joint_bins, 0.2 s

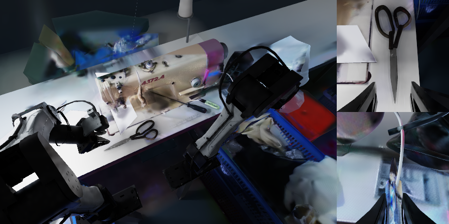R joints -82 113 69 -38 -51 -86, 183 -503 61, 78 3 -62, 10 -99 7, 19. L joints 9 84 51 -64 39 101, 218 88 101, 0 -64 -77, -100 -2 2, 40. Camera -126 2 703, 47 -24 -85, -44 -90 0

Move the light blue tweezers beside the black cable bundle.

127 141 143 127 128 130 36 128 128 128 128 128 128 103
